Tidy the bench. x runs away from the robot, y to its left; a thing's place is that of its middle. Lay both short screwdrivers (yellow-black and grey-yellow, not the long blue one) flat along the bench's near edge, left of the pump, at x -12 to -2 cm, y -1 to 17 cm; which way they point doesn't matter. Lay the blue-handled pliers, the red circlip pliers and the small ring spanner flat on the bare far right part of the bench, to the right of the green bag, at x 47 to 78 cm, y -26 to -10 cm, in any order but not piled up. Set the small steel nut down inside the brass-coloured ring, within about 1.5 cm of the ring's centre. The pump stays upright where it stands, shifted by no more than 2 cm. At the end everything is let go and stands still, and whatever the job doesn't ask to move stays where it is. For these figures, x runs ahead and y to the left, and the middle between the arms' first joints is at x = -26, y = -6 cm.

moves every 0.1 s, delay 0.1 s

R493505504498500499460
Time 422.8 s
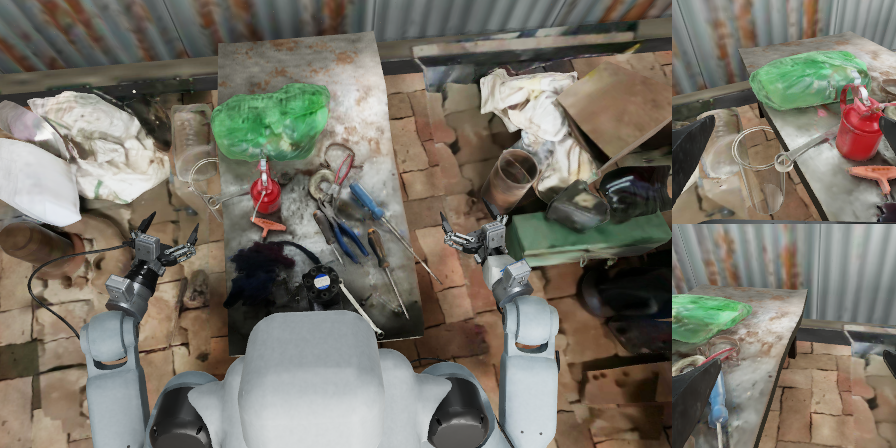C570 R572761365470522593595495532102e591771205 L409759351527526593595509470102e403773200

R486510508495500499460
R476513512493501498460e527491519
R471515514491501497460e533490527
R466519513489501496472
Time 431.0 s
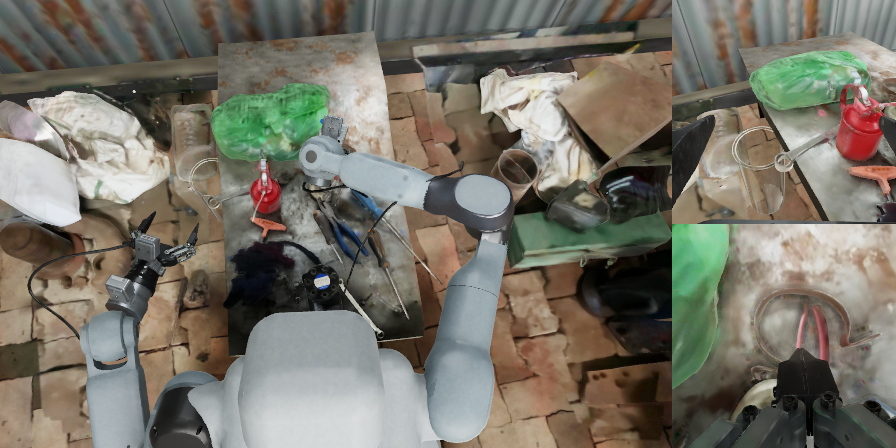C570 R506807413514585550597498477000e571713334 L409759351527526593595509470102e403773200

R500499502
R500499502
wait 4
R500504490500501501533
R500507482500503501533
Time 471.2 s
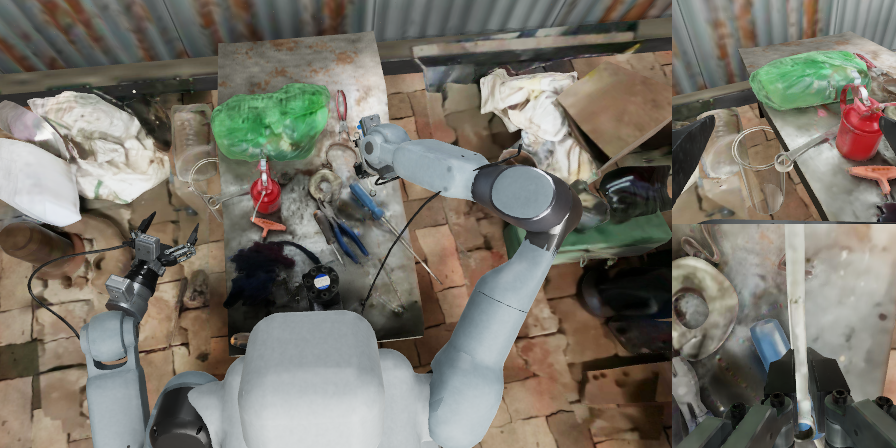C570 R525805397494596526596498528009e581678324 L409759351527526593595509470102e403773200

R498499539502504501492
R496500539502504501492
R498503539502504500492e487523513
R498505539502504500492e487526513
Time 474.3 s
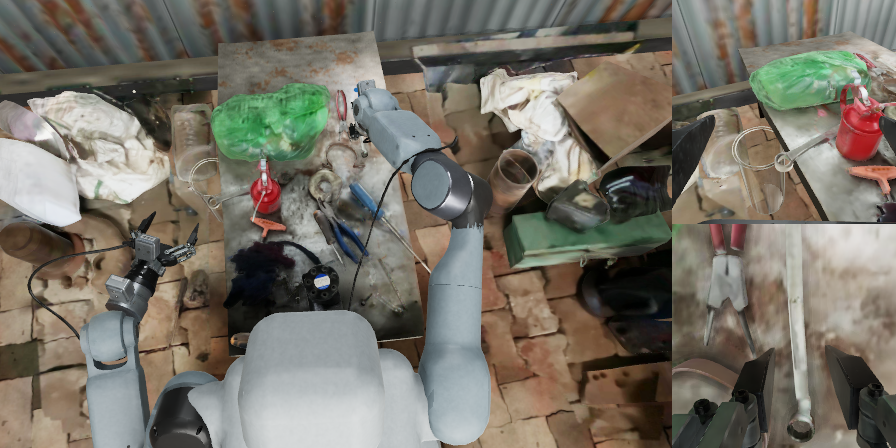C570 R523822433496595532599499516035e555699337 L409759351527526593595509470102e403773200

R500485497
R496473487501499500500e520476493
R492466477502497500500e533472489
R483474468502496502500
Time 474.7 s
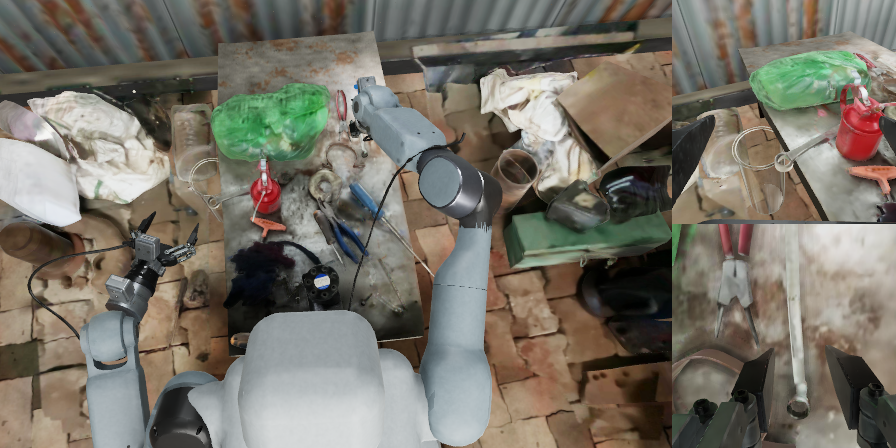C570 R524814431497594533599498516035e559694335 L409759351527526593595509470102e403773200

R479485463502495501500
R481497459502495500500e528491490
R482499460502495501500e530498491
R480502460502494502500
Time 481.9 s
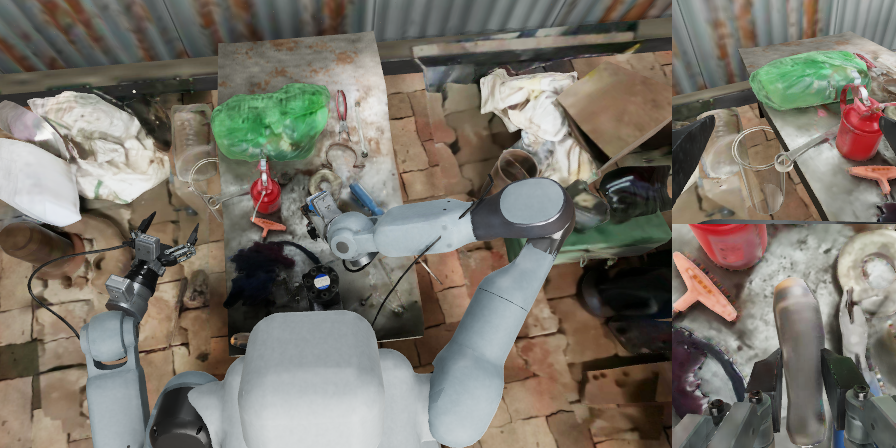C570 R486804366470584545581498559025e587690325 L409759351527526593595509470102e403773200

R467488483501482501490
R466492482501482501490e491502505
R467495484501483501490e489504507
R465498484500483501490
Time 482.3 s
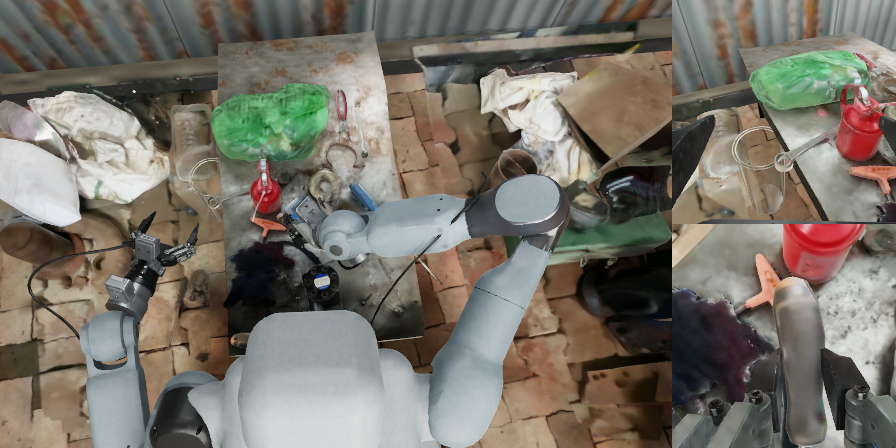C570 R472800359458583537563497578025e583689326 L409759351527526593595509470102e403773200

R466499484500484500490
R467500484500484500490
R467500482499485500490
R469500481499486499490
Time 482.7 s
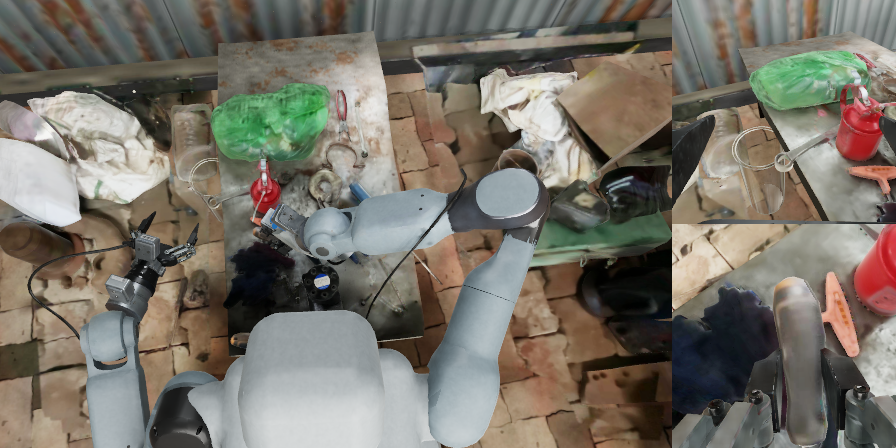C570 R458800352451583525542498591025e576689330 L409759351527526593595509470102e403773200

R470500479500487499490e471491506
R471500477500489500490e470491505
R475501475500490499490
R478501473500491499490
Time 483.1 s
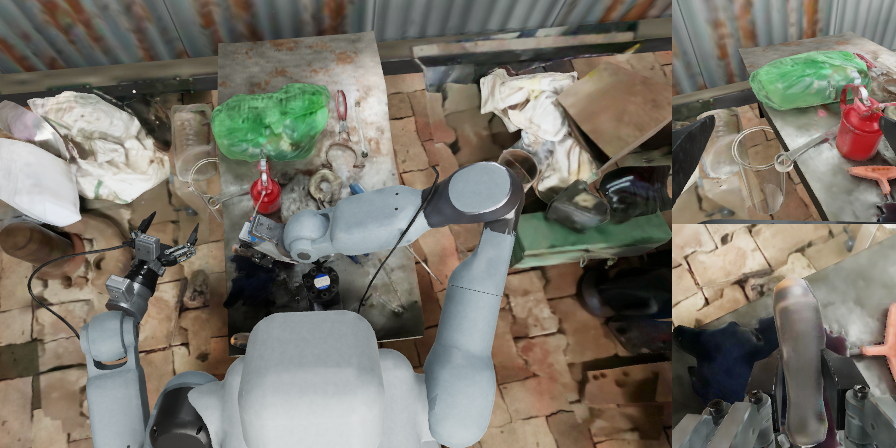C570 R446801342448584515526498597025e565687332 L409759351527526593595509470102e403773200

R483501468500492500490
R487501465500492500490
R495503460500493500490
R499502460500494500490
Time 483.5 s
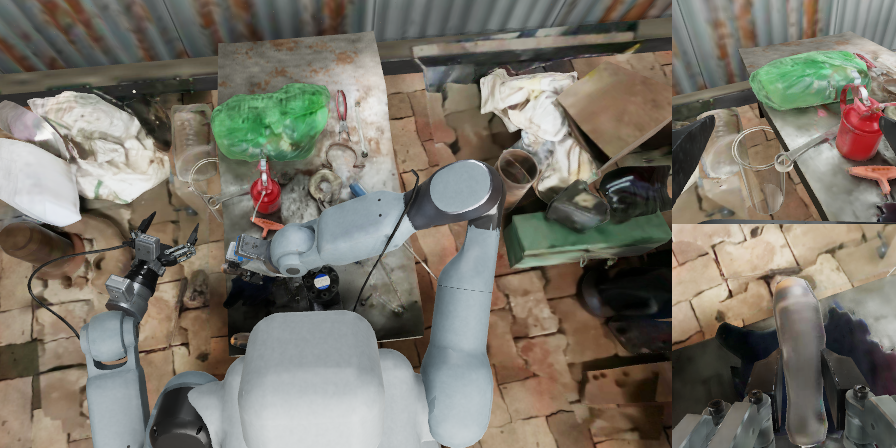C570 R441802330448585510515498599025e558687334 L409759351527526593595509470102e403773200

R504507459499495499490
R504510461499495500490
R506517464499496500490e497520506
R507522467499496499490e497527507
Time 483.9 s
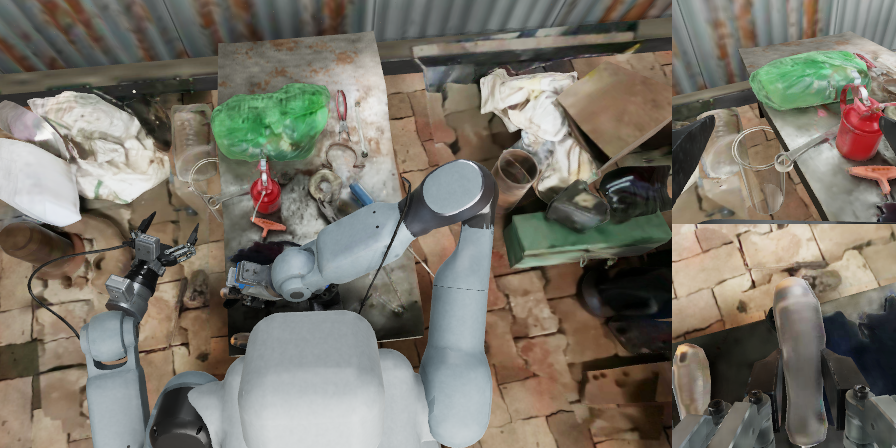C570 R442805317448585507509497600025e556688334 L409759351527526593595509470102e403773200

R505515477
R504516485
R503519490
R504521486499498500490
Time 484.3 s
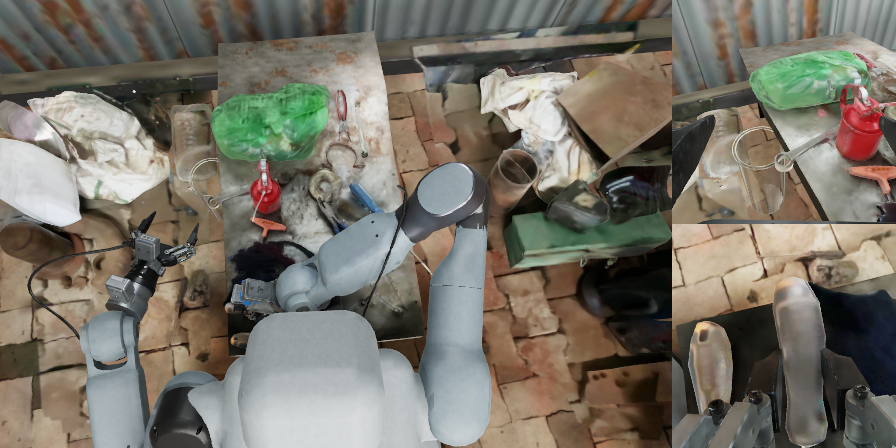C570 R443812310448585505506498600025e555696336 L409759351527526593595509470102e403773200

R502512490e504520502
R502510493e506521502
R501509496
R501509497
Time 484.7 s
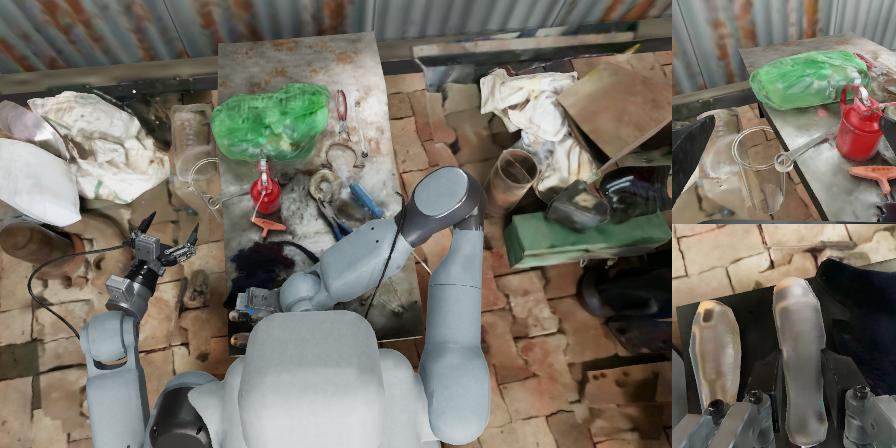C570 R445818306448585504504498600025e555703337 L409759351527526593595509470102e403773200

R501508499
R500507499e503514501
R500506498e503515500
R500506498
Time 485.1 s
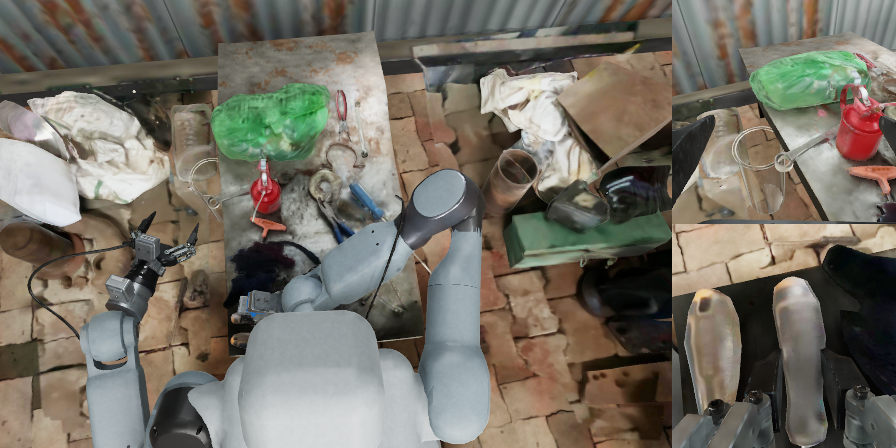C570 R445821305448586504504498600025e555707337 L409759351527526593595509470102e403773200

R500506500
R500504500
hold
hold
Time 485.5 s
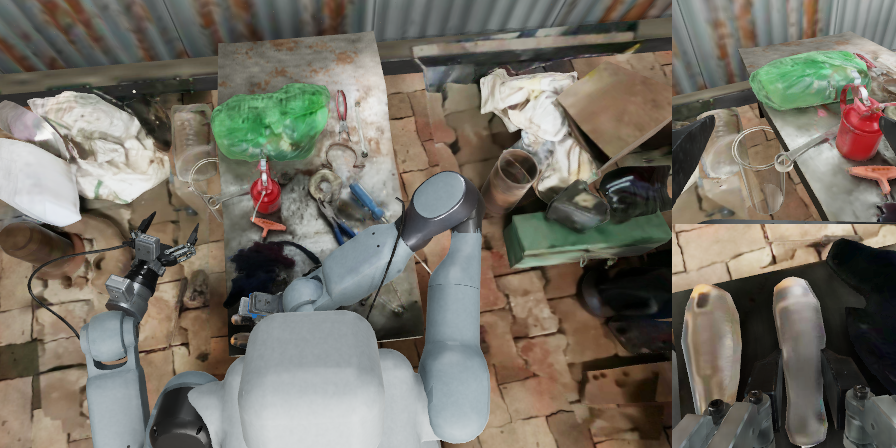C570 R445823305448585504504498600025e556709337 L409759351527526593595509470102e403773200

hold
R500501500500501500514
R500501500500501500512
R501501499500500500510
hold
R502484498
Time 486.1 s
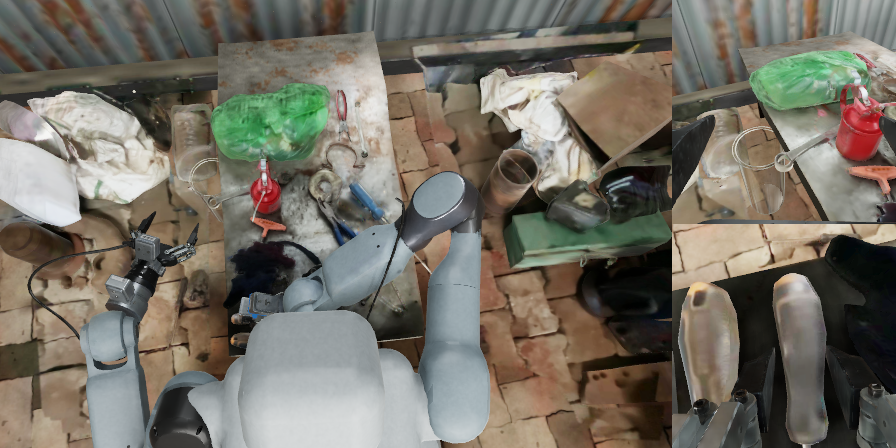C570 R445823305448585504505498600035e556709337 L409759351527526593595509470102e403773200

R505469497500500500500
R511454498501502499500e517473496
R516449497501504497500e519466493
R521447497500504497500
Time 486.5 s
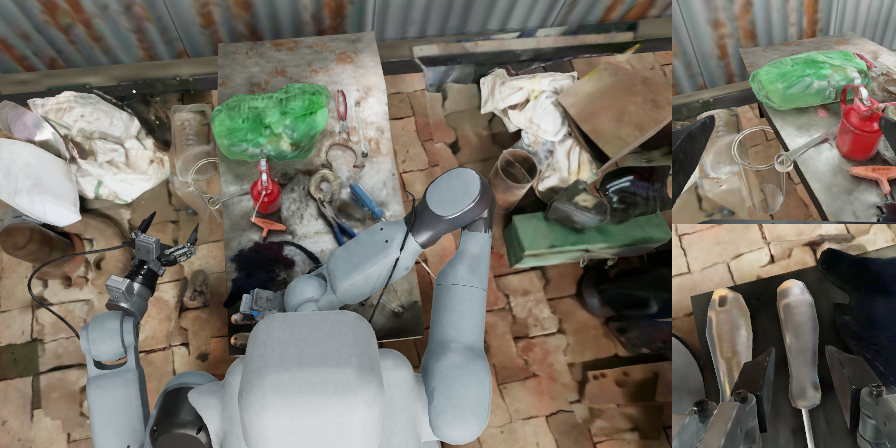C570 R450811305451587505508499600035e561701336 L409759351527526593595509470102e403773200

R525449498500504497500
R532454501501505497500e529447478
R536458501501505497500e531443471
R535467503501505497500
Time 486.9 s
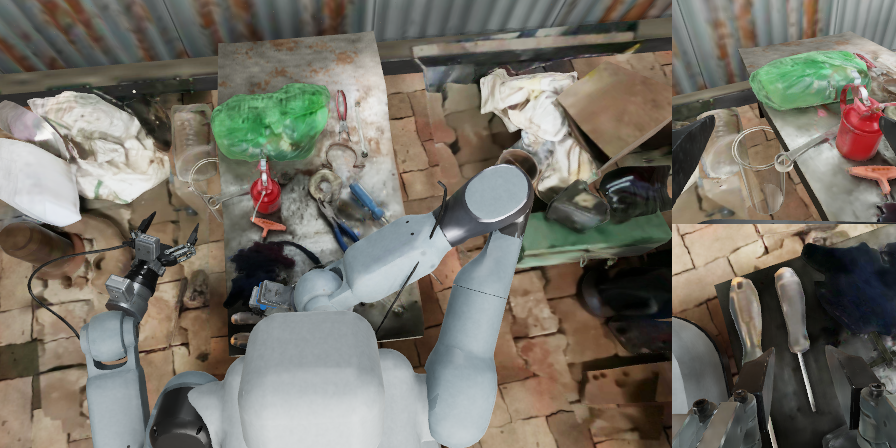C570 R462793304456589508516499599035e571684330 L409759351527526593595509470102e403773200

R532475503501505497500
R530479503500505497500e528468470
R531480505500505497500e528467465
R533483509501505497500
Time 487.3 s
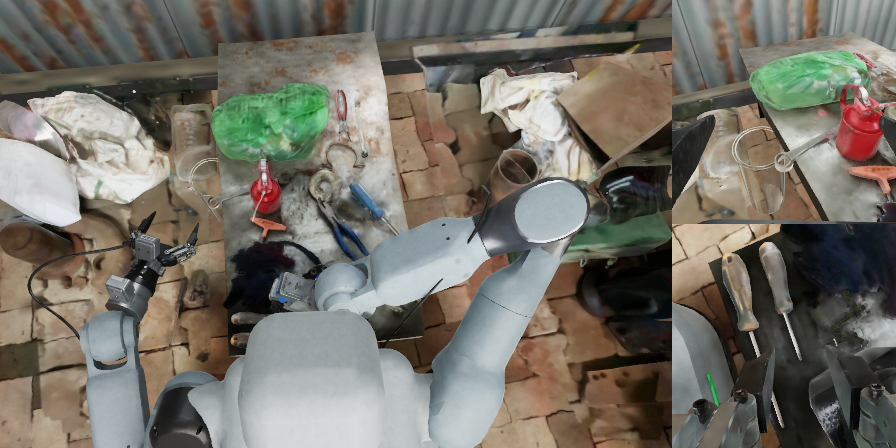C570 R475783306461591510524499597035e584670318 L409759351527526593595509470102e403773200

R533486509500505498500
R533489510499506498500e532486464
R533490512499506498500e527483461
R534493517500506498500
